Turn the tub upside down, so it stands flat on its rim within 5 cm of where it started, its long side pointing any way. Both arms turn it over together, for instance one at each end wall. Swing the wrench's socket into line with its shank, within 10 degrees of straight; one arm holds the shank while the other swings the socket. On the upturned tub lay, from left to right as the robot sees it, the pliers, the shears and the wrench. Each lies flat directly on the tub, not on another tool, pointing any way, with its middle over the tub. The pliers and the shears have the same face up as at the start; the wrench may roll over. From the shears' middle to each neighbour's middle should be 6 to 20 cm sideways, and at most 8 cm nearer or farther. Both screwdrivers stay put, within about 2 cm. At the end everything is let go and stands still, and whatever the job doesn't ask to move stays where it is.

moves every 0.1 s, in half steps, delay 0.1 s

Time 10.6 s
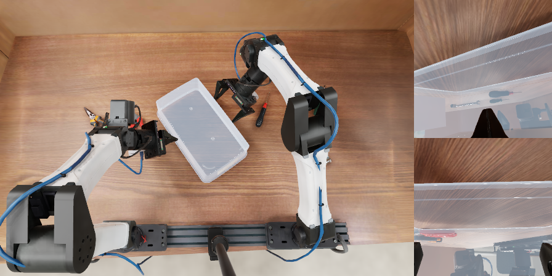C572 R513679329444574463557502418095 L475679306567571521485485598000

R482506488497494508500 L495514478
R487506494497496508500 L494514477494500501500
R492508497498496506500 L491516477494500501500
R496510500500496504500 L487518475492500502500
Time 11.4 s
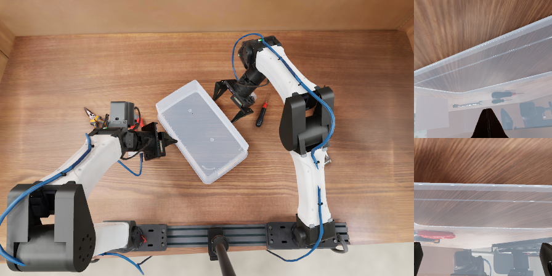C572 R512681329444574462559503419095 L475680305567571519486486598000

L490518479493498503500
L491518477493498503500
L491518477491498503500
L491512485493498503500
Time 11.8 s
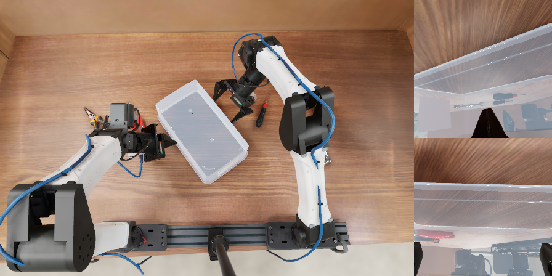C572 R512681329444574462559503420095 L475681303567572518486488598000

L494506494
L495504497
L497502498
hold
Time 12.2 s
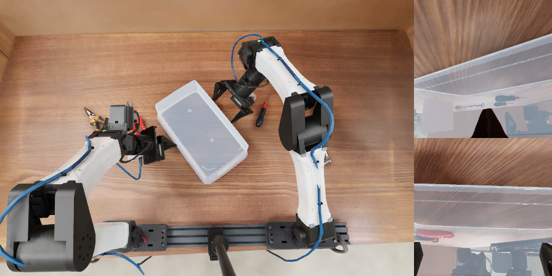C572 R512681329444573461560504420095 L474682302567572517486489598000

hold
hold
hold
hold
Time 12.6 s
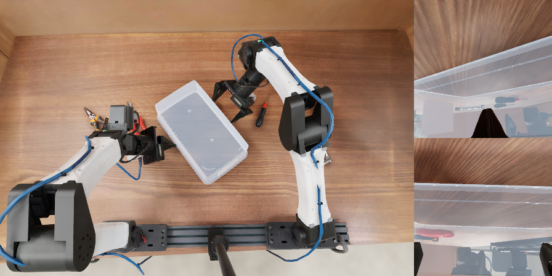C572 R512681329444573461560503420095 L474682302566573517486490598000

R506500506 L489498491
R512500510 L477498480501500498500
R537492502507490497500 L461488487503508502500
R565482492513484494500 L454476497508516505500
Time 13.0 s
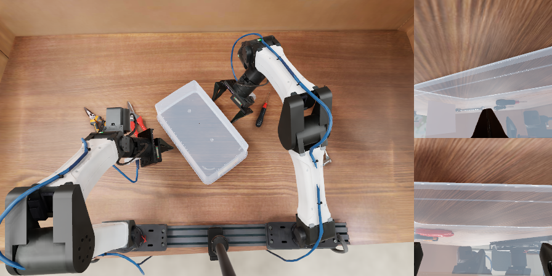C572 R512681329444572460560502420095 L471683299566574516484493598000

R576476489519480493500 L458466518516520508500
R588474481524474492500 L457466544525528514500
R593468477530466491500 L459476549521534519500
R582468479528468490500 L463486545519532519500
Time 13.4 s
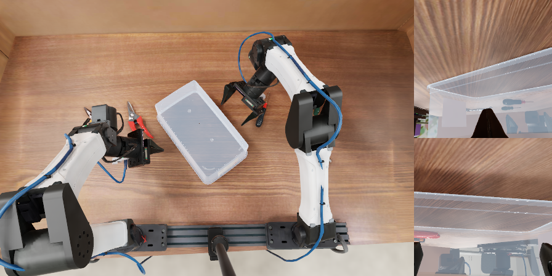C572 R522680327448574458567505426095 L464679298564576511493492599000

R588474478529464488460 L462492547518534524540
R594478473530460486460 L460492548517536525540
R579482477525468487469 L466494545515530521540
R584480480529464488486 L463494545515532524539
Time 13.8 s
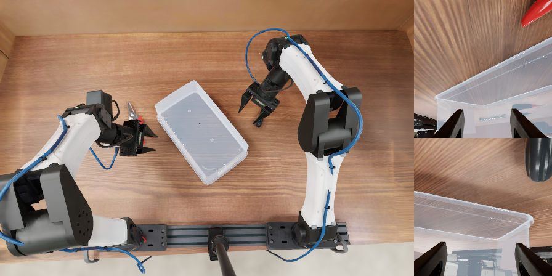C572 R534678323457580459578510438052 L459677303558582505510487599044

R588482478533460486494 L462494544514534526528
R574482481526468486500 L468496542513528520509
R581478481528466487500 L468498542512532522500
R588482478529462485500 L466496542510536525500
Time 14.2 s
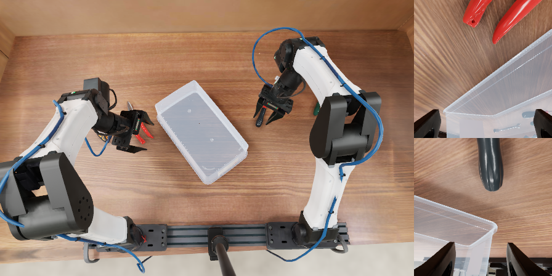C572 R544677321465586462587514452042 L454676308550587501525485596077

R572484480523470486500 L474498540510528521500
R580482480526466486500 L470498543514532523500
R585484476529460485500 L467496543511536526500
R571484479523468486500 L477496540510530521500
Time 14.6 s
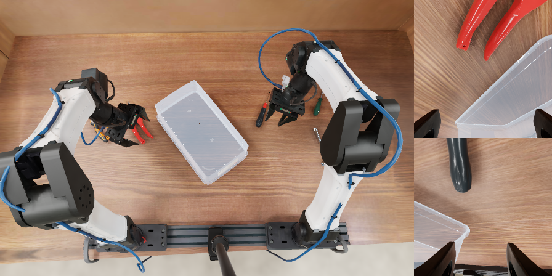C572 R554676318473591467593516467042 L448675312540591497540485591077

R578480479524466485500 L476496541511532524500
R585484476527462484500 L473496542510536525500
R572486477521470485500 L478498538508530522500
R580482476523468484500 L475498539509534523500
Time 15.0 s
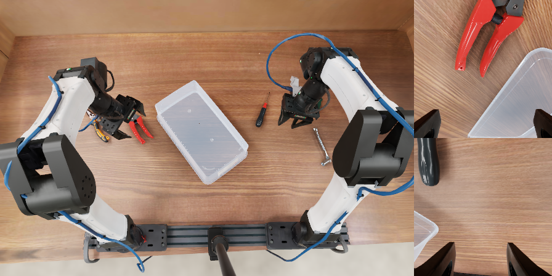C572 R564675315481595474597516484042 L444674317530595496554486583077

R584484473525464483500 L472496544507536526500
R574484474521468485500 L477496542508532522500
R579482473521468485500 L475496543509532523500
R579486473521466485500 L473496542508532524500
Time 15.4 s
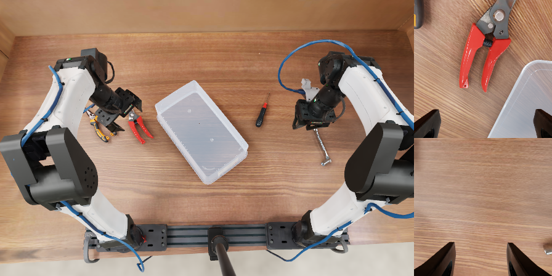C572 R575674313487598483599513499042 L440674322521598495566490574077

R579486470518468483500 L475496543509532523500
R571484472515470484500 L478496541506528520500
R560486474513474487500 L482498536505524518500
R554490475512480489500 L484498535505522515500
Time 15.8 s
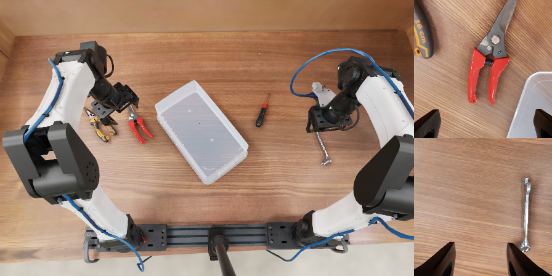C572 R585673311492599490599509514042 L435673326511599496576494565077

R545490479509484489500 L488498530504518512500
R536490481508486488500 L490498530505516510500
R532492483508488488500 L494498527503514509500
R531492482507490490500 L495498526503512509500
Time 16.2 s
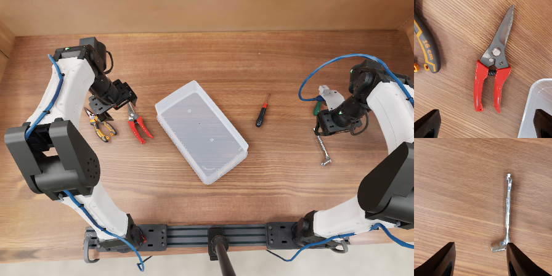C572 R590673309494600494597507522042 L433672328506600497580497560077

R531490482507492490500 L495498526503510509500
R530490483507494490500 L495498526503510509500
R527490484507494490500 L498498525503510507500
R520492484505496492500 L500500522503508507500
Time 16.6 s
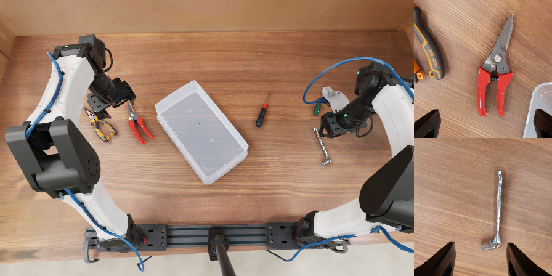C572 R593672309495600496596506526042 L431672330503600498582499557077

R515492484505498492500 L502500518502506504500
R513494487503500492500 L504500519502506504500
R513492487503500492500 L504500519502506504500
R512492489503502492500 L504500519502504504500
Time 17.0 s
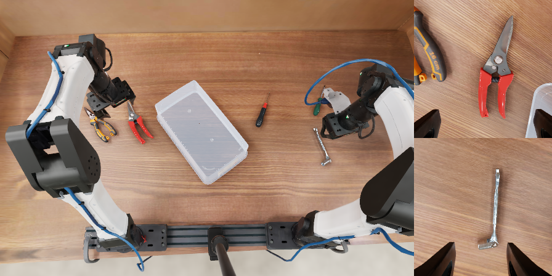C572 R594672308496600497596505528042 L431672330503600497583499556077

R512492489503502492500 L506502513
R509494489503502492500 L505500508
R507496493 L501500506
R503500495 L500500504
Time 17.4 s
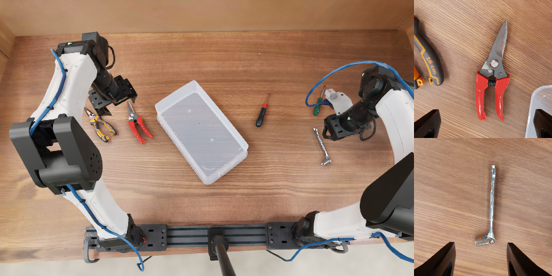C572 R595671307498600498596502528042 L432672332501600498584500554077

hold
hold
hold
hold
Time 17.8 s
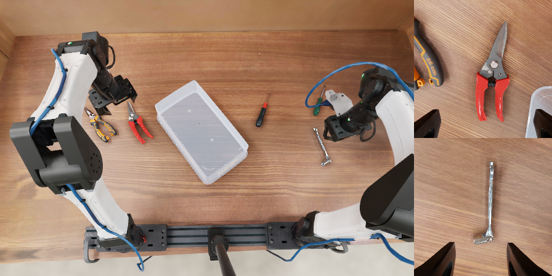C572 R596671306500600498596501528042 L432672332501600498584500554077

R507524504 L513522484
R513550509 L528544468500502500500
R514558504496498502500 L533552452
R509572497492496505500 L531548451
R506580494492494505500 L523540465506500499500
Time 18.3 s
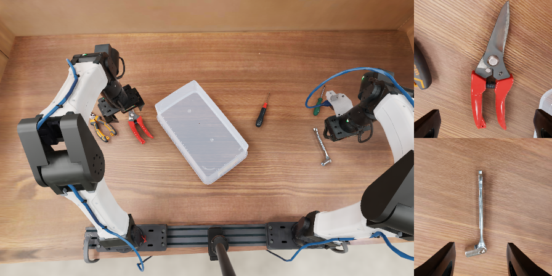C572 R598676309501600502596498526042 L436682328501600495586502552077

R503578492490496505500 L519540467
R497554491490496505500 L514524471
R495546492492496505500 L510518478
R496544495495496504500 L505518489
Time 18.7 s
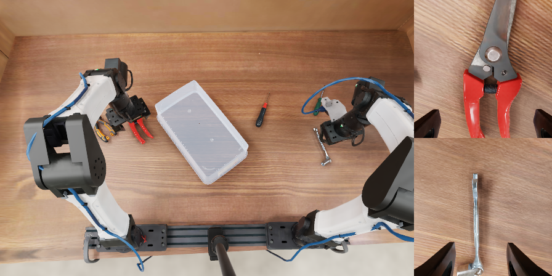C572 R599685309501600501596499527042 L438689325501600496586501551077

R494546494492498505500 L504522486
R494546491491498506500 L504522486
R494540491492498505500 L504522483
R495536492492498505500 L504522483
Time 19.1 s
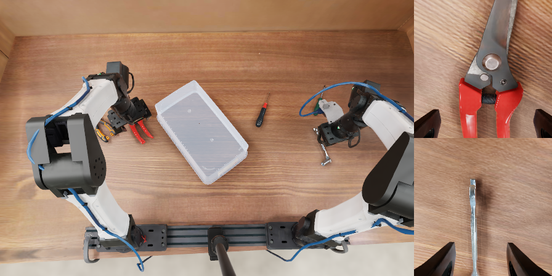C572 R600690309501600501596499528042 L438692325500600499586500551077

R494534491492498505500 L505526482
R494534494493498503500 L505528482
R494534491493498503500 L504532479494498498500
R494530491492498505500 L505528477494498498500
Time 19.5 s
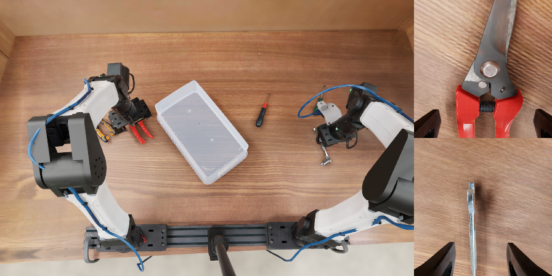C572 R600692309501600501596499528042 L438694326500600500586500551077

R494526491492498505500 L504522479494498498500
R494522494492498505500 L506516480
R494520494493498503500 L505514482
R494520494493498503500 L505514482
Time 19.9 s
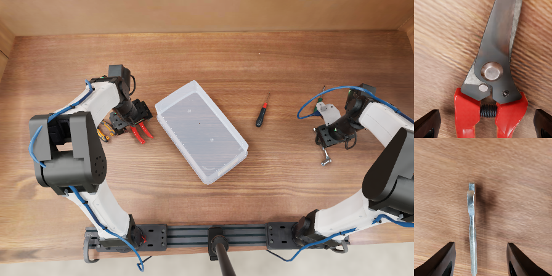C572 R599693309501600501596499528042 L438695325500600500586500551077

R494518494495498504500 L503514481
R494514494495498504500 L503512485
R495508497 L502508489
R498504499 L502508489
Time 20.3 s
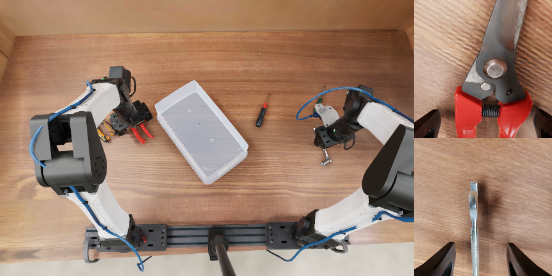C572 R599695308500600499596501528042 L439696324500600499586500552077

L502508489
L502508489
L502508489
L502508489
L502508489
L502508489
L502508489
L502508489
R501500503500500500460 L502508489497498498460
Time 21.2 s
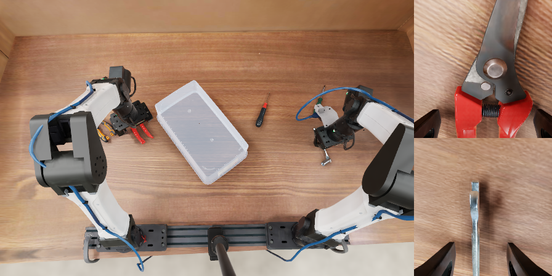C572 R599696308500600498596501529042 L439696324500600499586500552077

R501500503500500500460 L502508489497498498460
R500500500500500500484 L499508487496498500460
R499500502500500500495 L497508486496500502460
R499500502500500500495 L497508486496500502460
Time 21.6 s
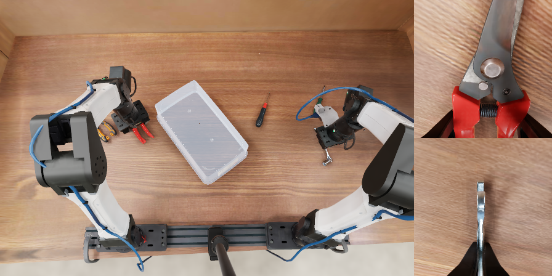C572 R599696308500600498596501529005 L439696325502600500586499552048

R499502502500500500495 L496508488496498502460
R488456500500502504495 L497472486494500501490
R478410498498502511495 L498438484
R448384507500506522495 L503406488499510502490
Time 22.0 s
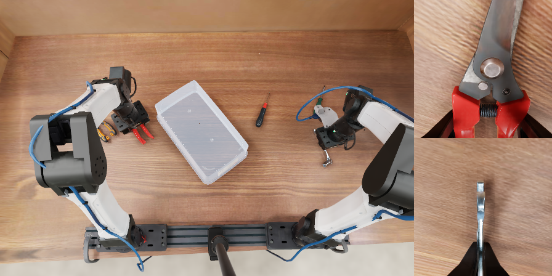C572 R598694305497600492596505528005 L439696322502600496586501552048

R428368527510510528495 L506376513513520501490
R404380526512512536495 L517354530526530500490
R390396519508514543495 L527352525527536498490
R386406514506516547495 L543366514523540498490
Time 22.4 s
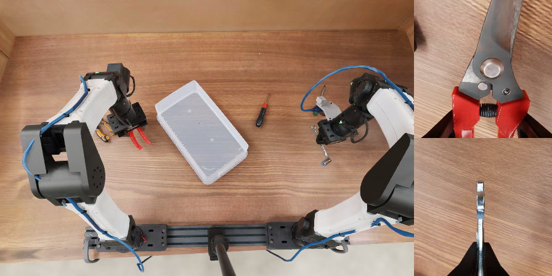C572 R587678303480597486594523525005 L441684316501599489589504545048

R386408514505518548495 L555378511520542499490
R387406513504518550495 L567388515520544499490
R387406513502518552495 L575392517521544497490
R394410513505518548495 L575406520521540497490
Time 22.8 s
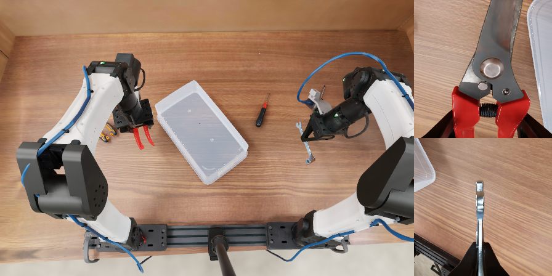C572 R570668302456588482587547516005 L451671313500599489597503526048

R401414510504516545495 L574416519521536497490
R416422508506514539495 L560428517519528496490
R419422507504514538495 L562436514518528495490
R416420505503514540495 L570442514518528495490
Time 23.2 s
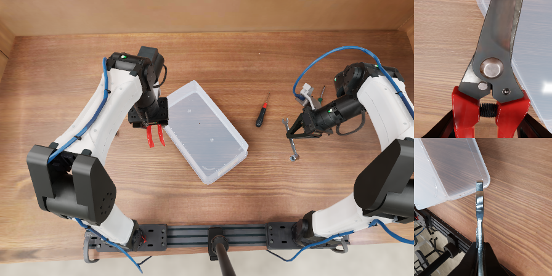C572 R557660302437576482576565508005 L462664313499600491600502508048

R421422504503512535495 L568448513516528494490
R420420503504512538495 L570456514513528494490
R417416499503514540495 L571464512510526495490
R419420496501512539495 L571470512510526495490
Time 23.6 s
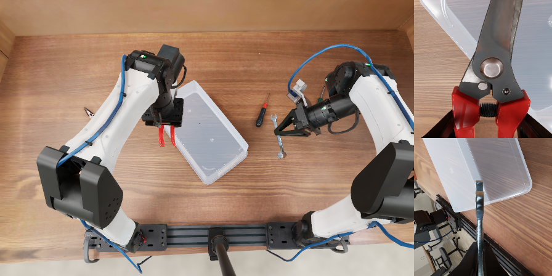C572 R546653302425563483564577502005 L473661312498600494600501494048

R417418492498512539495 L569482511509524497490
R415420488496512540495 L568488513509522494490
R414422485493512541495 L567492515509522494490
R420424484492512538495 L555502514509518494490
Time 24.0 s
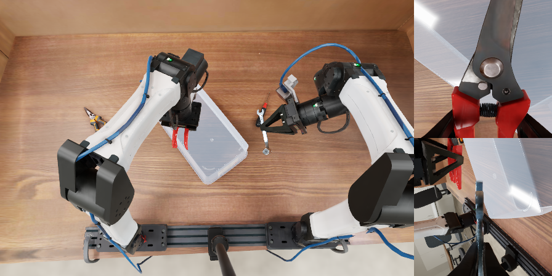C572 R534645302414550485550586499005 L483663311497600493598502482048

R430430483490512534495 L545506519512514493490
R440436483489510528495 L532508516510510492490
R451442480488508526495 L522510510506508494490
R465450480489506521495 L516508505502506497490
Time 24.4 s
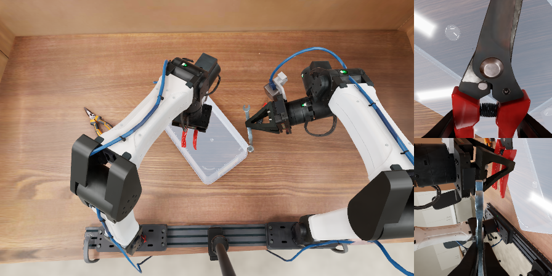C572 R524638302408538489538592497005 L489667312498600496597501477048

R471456479489504517495 L513506506504506498490
R474460481493502515495 L513504506505506496490
R475462479494502513495 L511502505505506496490
R475462479494502513495 L508500505505504496490
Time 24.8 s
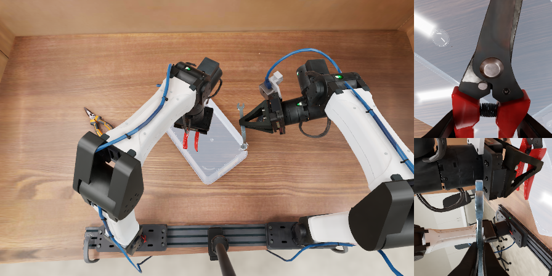C572 R520635302406532490533594493005 L490670312498600496597501476048

R478464479494502513495 L507500507505504496490
R477464476494500513495 L507502507505504496490
R482466476492500512495 L508504505504504498490
R486470477493500510495 L508504505502504497490
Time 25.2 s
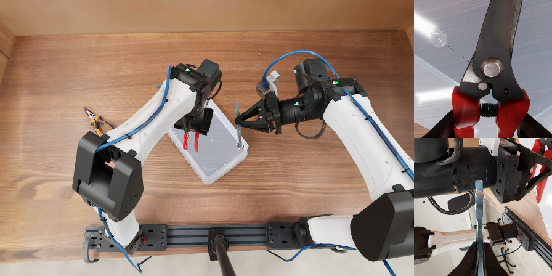C572 R517633302405529491530595492005 L490671312498600496597501476048

R490472479496498509495 L507504507502504497490
R492474478499498509495 L508504505502504497490
R493476481502498508495 L508504505502504497490
R493476481503498507495 L507504507502504497490
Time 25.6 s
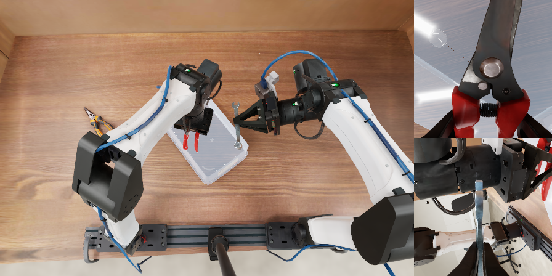C572 R516633302404528491529595489005 L490671312498600496597501476048

R494476480503496507495 L507504507502504497490
R495478482503498507495 L507504507502504497490
R497488491 L508504505502504497490
R499496494 L508504505502504497490
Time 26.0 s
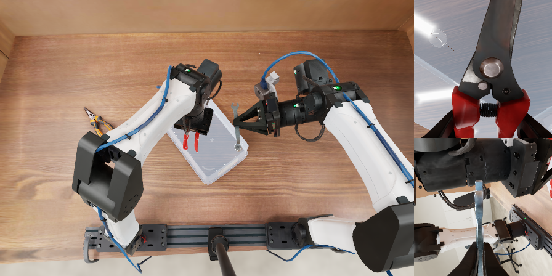C572 R516630300404526491526596490005 L490671312498600496597501476048

L508504505502504497490
L508504505502504497490
L507504507
L507504507
L508504505502504497490
L508504505502504497490
L507504507502504497525
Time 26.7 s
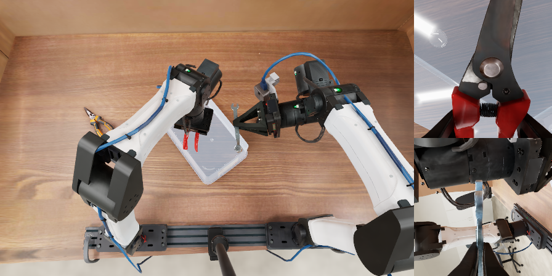C572 R516630299404525490526596490005 L490671312498600496597501476048

L507504507502504497525
L508504505502504497520
L511504502500504496500
L509504501
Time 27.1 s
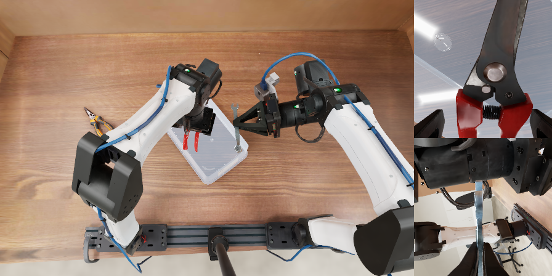C572 R516630299404525490526596490005 L490670313497600498597502476071

L509504501
L511464498500502493500
L513424494500500488500
L519412493502494471500
L528410501509490453500
L528412494508486443500
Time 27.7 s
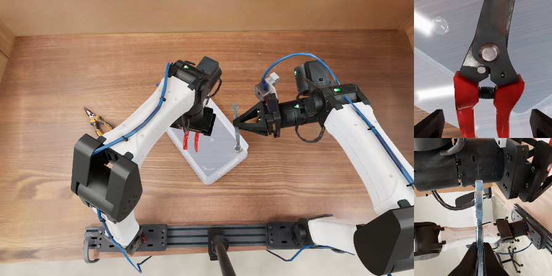C572 R516630299404525490526596490005 L490666310501600494597497476071

L522418488506482439500
L522428481502482437500
L524434477500484438500
L525432476501484436474
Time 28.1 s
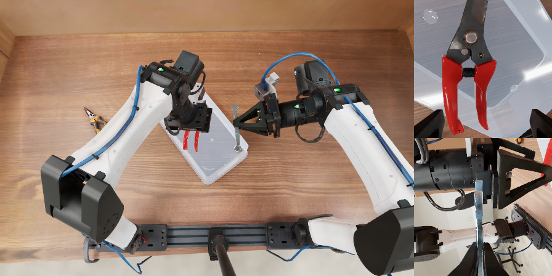C572 R516630299404525490526596490005 L492659309527596497595473485071

L526430474502484437474
L525430473501484436488
L525430473501484436500
L525432473500484438500
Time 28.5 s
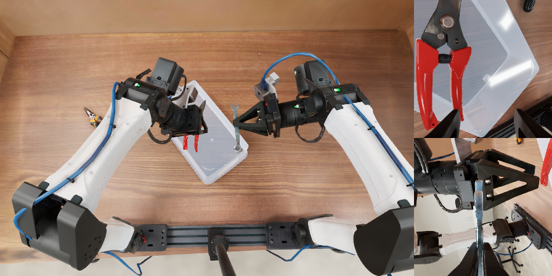C572 R516630299404525490526596490005 L495655306553585502585447493045

L524432470498484437500
L522432469498484437500
L519432467496486436500
L518432464495486437500
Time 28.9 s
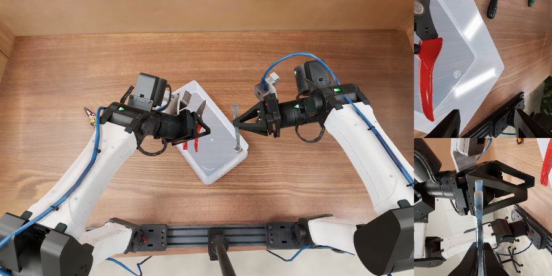C572 R516630299404525490526596490005 L498651303574567509567426500045

L517432466494486439500
L516434465492488442500
L511440464487490446500
L508446465485492450500
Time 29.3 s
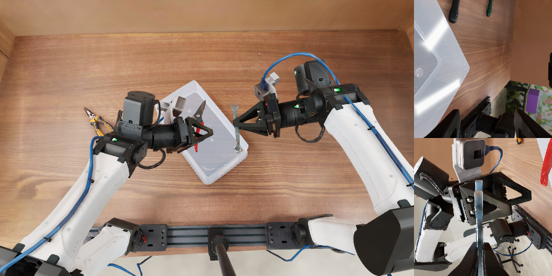C572 R516630299404525490526596490005 L501646300589543519543410501045

L506452468484492454500
L505454470484494459500
L505458470483494463500
L507460471485496464500
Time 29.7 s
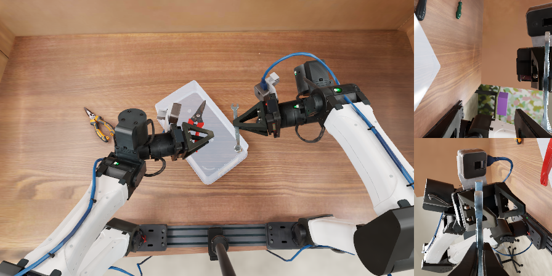C572 R516630299404525490526596490005 L502642297595521524521402504045

L507462471487496465500
L510466473484496466500
L509468475486494467500
L510468480484490466500
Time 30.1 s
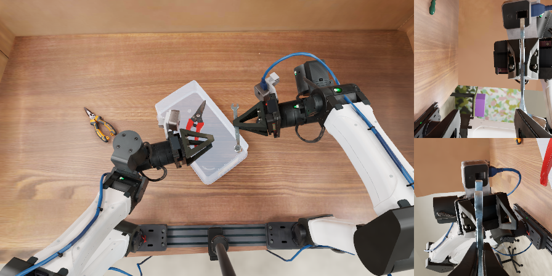C572 R516630299404525490526596490005 L503638292596503526502400504045

L510470488484488466500
L520470494482486465500
L529464500485484464500
L519472507487486475500
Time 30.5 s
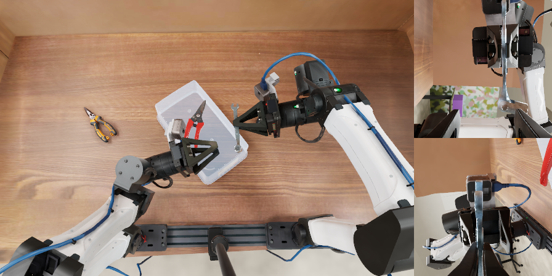C572 R516630299404525490526596490005 L507634287595487529484401507045

L504480517491486485500
L496480517497490491500
L498478511502494494500
L498478506505498496500
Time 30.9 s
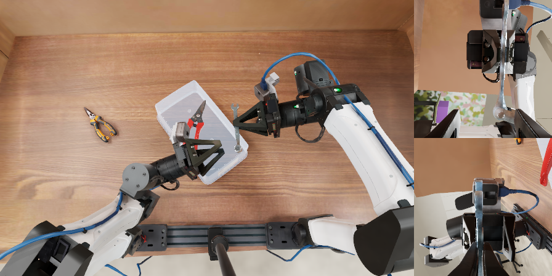C572 R516630299404525490526596490005 L508633288592483535477403512045

L501478503505498496500
L499478502507500497500
L499478502507500497500
L501484503
